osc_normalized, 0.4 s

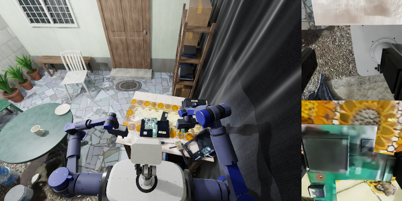R 482 -283 63, -1 0 -100, -13 99 0, 61. L 357 244 141, 0 0 -100, -16 -99 0, 47. Camera -108 -26 1096, 67 4 -74, 5 -100 0

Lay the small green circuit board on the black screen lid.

[-0.022, 0.604, 0.037, 0.003, -0.013, -0.126, 0.52, 0.000, 0.000, 0.000, 0.000, 0.000, 0.000, -0.13]
